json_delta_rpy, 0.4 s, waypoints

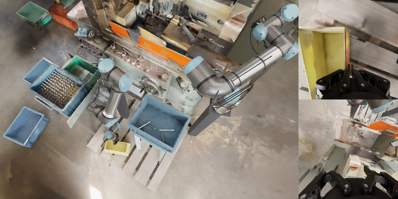R 368 -500 728, 47 -2 -88, 2 100 -1, 88. L -342 411 -537, 1 -17 -98, 100 8 0, 6. Camera -614 -31 1658, 36 9 -93, 24 -97 0

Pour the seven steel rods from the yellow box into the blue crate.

{"left": {"position": {"x": -0.8, "y": 2.2, "z": 15.3}, "rotation": {"roll": 0.0, "pitch": 0.0, "yaw": 0.1}, "grip": 0.84}}
